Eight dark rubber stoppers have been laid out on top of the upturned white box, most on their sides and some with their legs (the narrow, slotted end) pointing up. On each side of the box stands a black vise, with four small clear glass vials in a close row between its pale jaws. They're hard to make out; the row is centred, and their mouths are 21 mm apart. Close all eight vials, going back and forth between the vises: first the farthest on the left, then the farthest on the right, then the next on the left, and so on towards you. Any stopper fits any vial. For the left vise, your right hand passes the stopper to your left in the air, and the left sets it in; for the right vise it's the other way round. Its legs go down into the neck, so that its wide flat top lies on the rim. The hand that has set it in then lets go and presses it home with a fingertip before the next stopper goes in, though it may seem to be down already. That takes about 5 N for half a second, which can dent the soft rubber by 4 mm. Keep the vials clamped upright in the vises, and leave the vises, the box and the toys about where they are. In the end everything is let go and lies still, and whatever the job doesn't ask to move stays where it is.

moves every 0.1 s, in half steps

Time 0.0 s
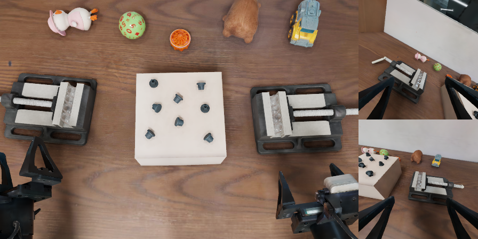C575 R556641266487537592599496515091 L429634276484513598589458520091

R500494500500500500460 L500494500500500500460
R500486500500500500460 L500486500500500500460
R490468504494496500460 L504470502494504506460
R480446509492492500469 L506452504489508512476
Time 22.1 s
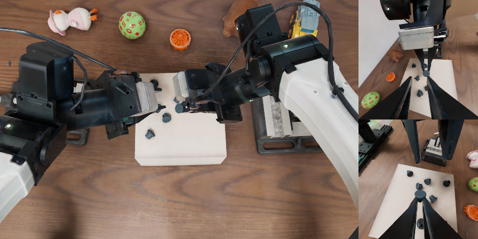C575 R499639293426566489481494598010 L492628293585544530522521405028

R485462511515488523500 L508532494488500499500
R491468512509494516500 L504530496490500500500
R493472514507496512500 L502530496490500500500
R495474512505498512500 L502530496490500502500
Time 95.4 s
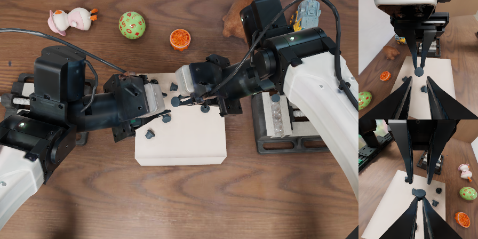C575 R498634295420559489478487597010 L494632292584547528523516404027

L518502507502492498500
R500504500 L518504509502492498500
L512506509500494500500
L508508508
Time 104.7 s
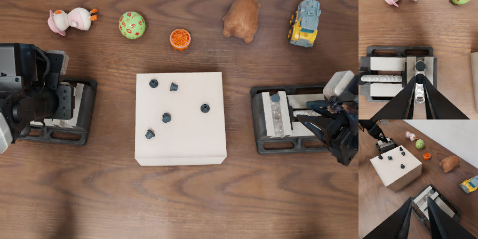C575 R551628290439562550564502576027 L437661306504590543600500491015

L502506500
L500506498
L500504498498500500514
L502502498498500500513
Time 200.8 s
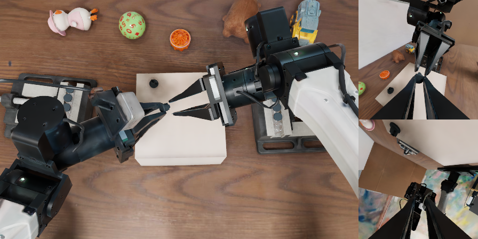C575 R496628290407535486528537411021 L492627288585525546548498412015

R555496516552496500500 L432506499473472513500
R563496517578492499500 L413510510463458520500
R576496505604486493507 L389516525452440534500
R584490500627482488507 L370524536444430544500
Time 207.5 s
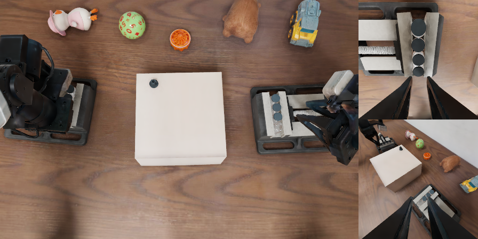C575 R551628290439562549564502577027 L437662292502600506600498490028

L505476528488502505500
L507478526494502506500
L505480522
L505482520
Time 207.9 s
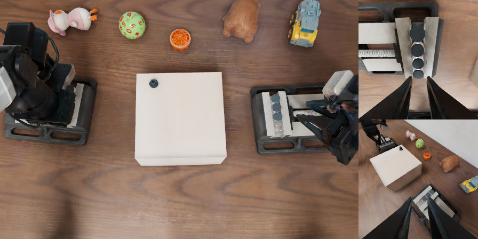C575 R551628290439562549564502577027 L437661294500600500599500489028

L503482518506498502500
L503482518
L503484518
L503482518
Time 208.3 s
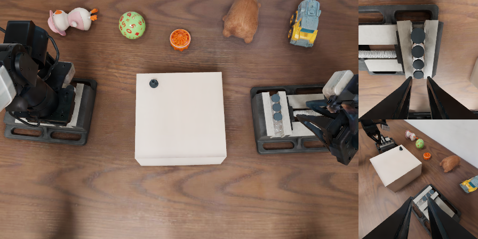C575 R551628290439562549564502577027 L437660295500600501599500489028

L503486512
L502492506
L500496502
hold
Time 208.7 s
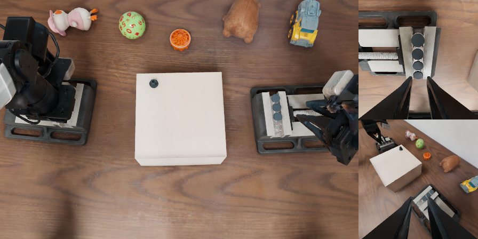C575 R551628290439562549564502577027 L437659296499600502599501490028

hold
hold
L500500500500500500472
L500500500500500500472
L502504498500500500493
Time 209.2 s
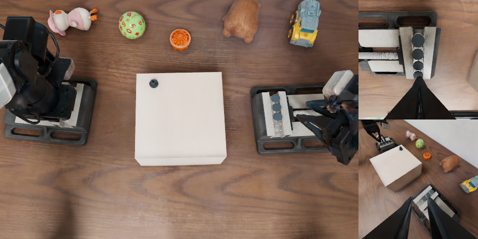C575 R551628290439562549564502577027 L437659296499600502599501490000

L502506498
L502512496
L500518492
L501522488
L501528482
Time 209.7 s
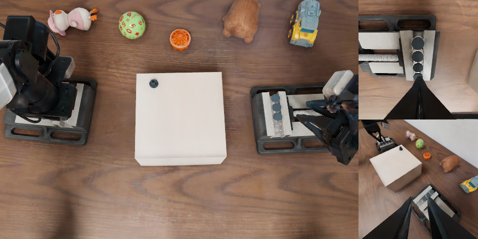C575 R551628290439562549564502577027 L437660297499600504599501490000

L499532474
L499530472494500500500
L501526474
L501526474
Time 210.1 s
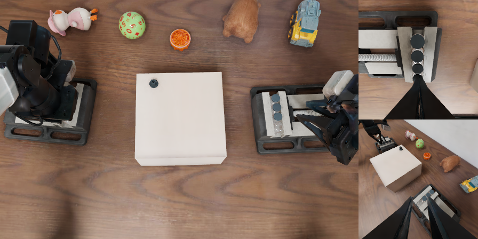C575 R551628290439562549564502577027 L437661296499600504599501490000

L501526474
L501526474494500500500
L501524474492500500500
L501524474492500500500
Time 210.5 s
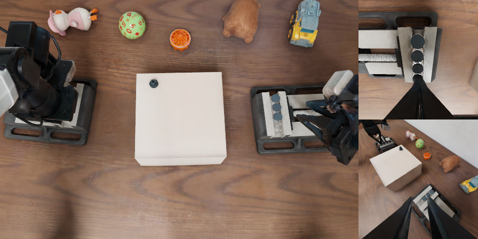C575 R551628290439562549564502577027 L437662296499600505600501490000

L501524474492500500500
L501524474492500500500
L501524476492500500500
L501524474492500500500
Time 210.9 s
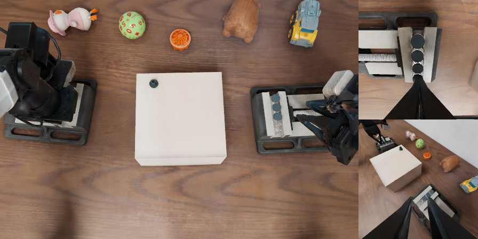C575 R551628290439562549564502577027 L437662296499600505600501490000

L501524476490500500500
L501524476490500500500
L501524476490500500500
L501524476490502500500
L501524476490502500500
L501514482490500500500
L501504486490500500500
L500476492492502500500
L502446498494502500500
L519414519508502504500
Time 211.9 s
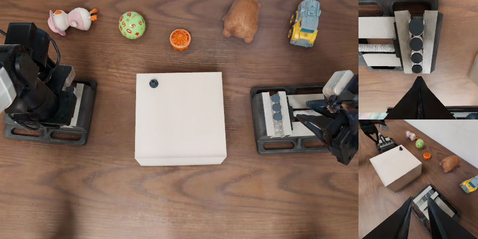C575 R551628290439562549564502577027 L438658292499600498599501490000

L534388540524502507500
L568392541542502512521
L588398544557500515521
L614420545570496509514
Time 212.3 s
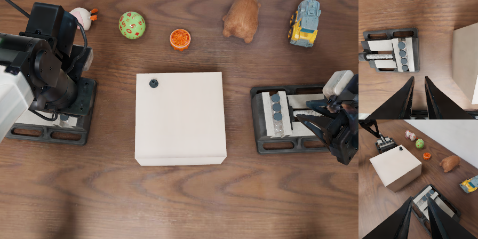C575 R551628290439562549564502577027 L452645299495598519598508485021

L622448539574490505500
L621476523568484495500
L615486519565480489500
L591488518557480482500
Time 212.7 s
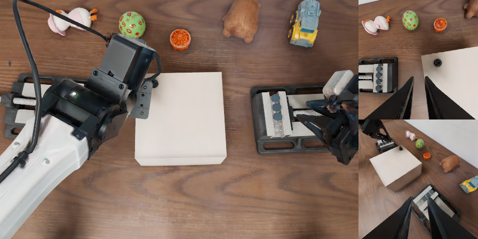C575 R551628290439562549564502577027 L478643305500583556599508487021

L569488517549480480500
L535494514533482483500
L513498513521486489500
L500500510512490495500
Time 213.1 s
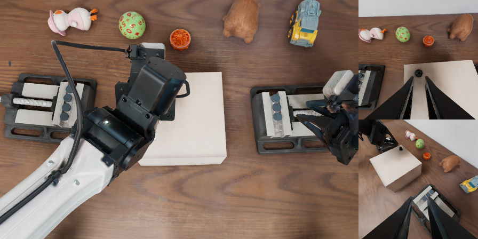C575 R551628290439562549564502577027 L486643308504572570600501494021

L494504506506494498500
L494504502
L494502502
L494502502
L494502502
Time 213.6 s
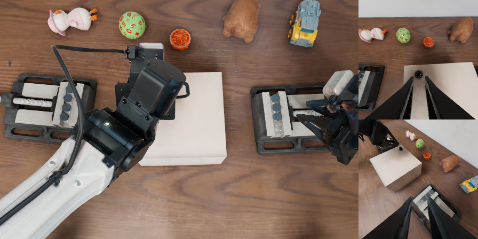C575 R551628290439562549564502577027 L486643309503571571600500496021

L494502502
L496500502
hold
hold
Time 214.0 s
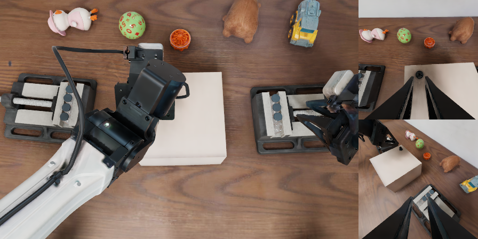C575 R551628290439562549564502577027 L486643309502570571600500496021

hold
hold
L500504502
L500506504
L500516508
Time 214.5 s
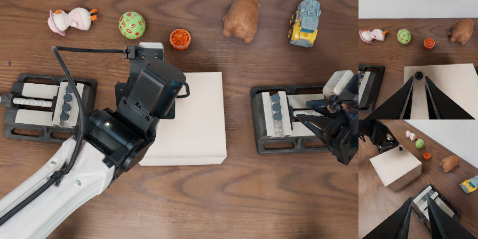C575 R551628290439562549564502577027 L486643309503569572600500496021

L500526510
L497532512
L495532512
L493526512
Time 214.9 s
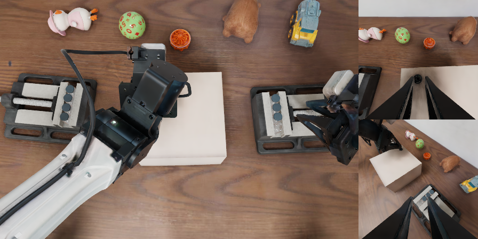C575 R551628290439562549564502577027 L487647311503569572600500497021

L496518508
L496512504
L496508502
L496506502
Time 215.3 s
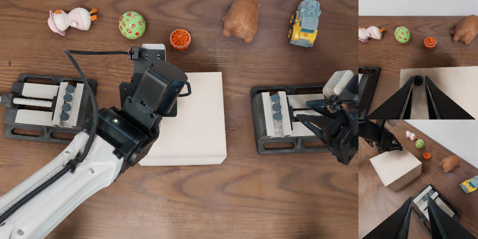C575 R551628290439562549564502577027 L487649312502569572600500497021

L496506502
L496506502
L498504502
hold
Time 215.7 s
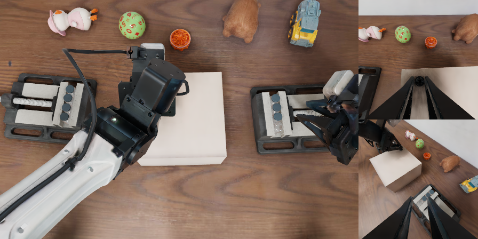C575 R551628290439562549564502577027 L486649312502570571600500497021

hold
hold
hold
L500500500500498500495
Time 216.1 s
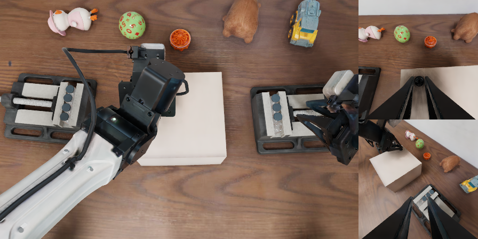C575 R551628290439562549564502577027 L486649312503570571600500496020

L500500500500498500495
L500498500500498500494
L500498500500498500494
L500496500502498500494
